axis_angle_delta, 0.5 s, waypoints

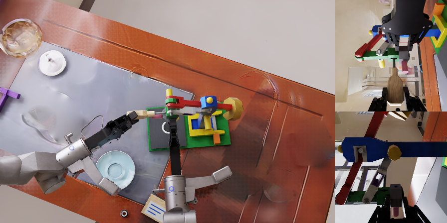R 409 46 138, 91 42 1, 1 0 -100, 22. L 384 148 160, 81 -58 1, 1 -1 -100, 30. Camera 149 -37 1093, 29 11 -95, 35 -94 0

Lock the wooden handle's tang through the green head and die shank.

right position: 0.0 0.0 0.0; rotation: 0.30 -0.29 0.91 0.1; gripper: 0.7
left position: 0.7 -1.4 0.0; rotation: -0.55 0.39 0.74 0.2; gripper: 1.6
